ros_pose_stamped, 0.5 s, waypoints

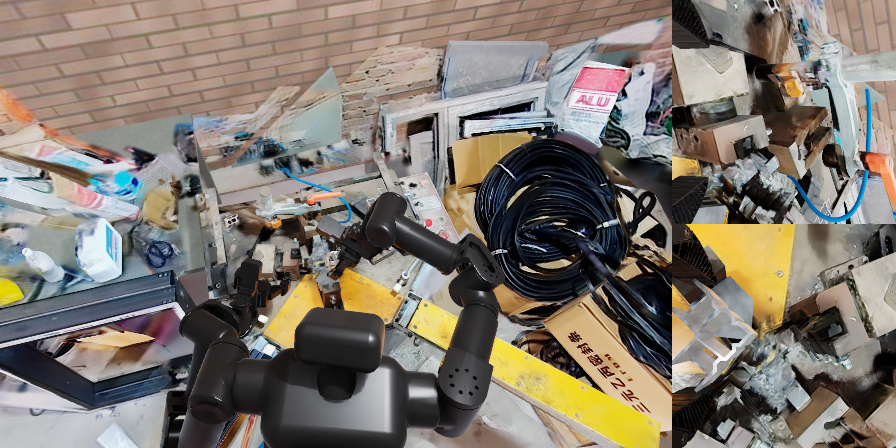R 424 24 150, 12 32 -94, 94 -35 0, 87. L 377 226 170, 80 -12 -58, -16 -99 -1, 105. Camera -111 1 1328, 50 3 -87, 8 -100 1
right_pose: {position: {x: 0.4242, y: 0.0243, z: 0.1499}, orientation: {x: -0.808, y: -0.563, z: -0.141, w: 0.099}}
right_gripper: {position: 0.0873}
left_pose: {position: {x: 0.3767, y: 0.2259, z: 0.1703}, orientation: {x: 0.887, y: -0.072, z: 0.454, w: 0.031}}
left_gripper: {position: 0.1052}

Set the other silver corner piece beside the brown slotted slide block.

right_pose: {position: {x: 0.4409, y: 0.0609, z: 0.1604}, orientation: {x: -0.977, y: -0.203, z: -0.066, w: 0.013}}
right_gripper: {position: 0.0759}
